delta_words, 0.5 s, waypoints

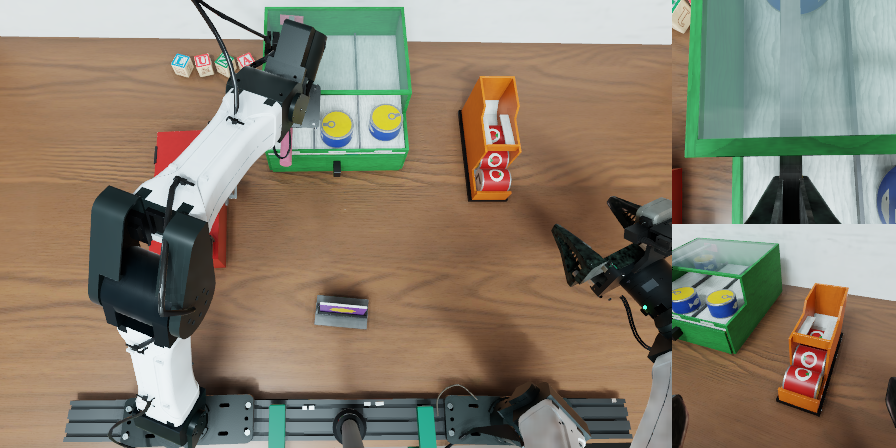R 357 549 195, -42 28 87, 90 -1 43, 94. L -66 648 433, -6 83 55, 100 7 0, 10. Camera 785, 2 95 32, 100 -3 0

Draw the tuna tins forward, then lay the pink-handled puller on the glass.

R tipaway 0 close 1 L up 1 near 4 tipaway 0 close 10
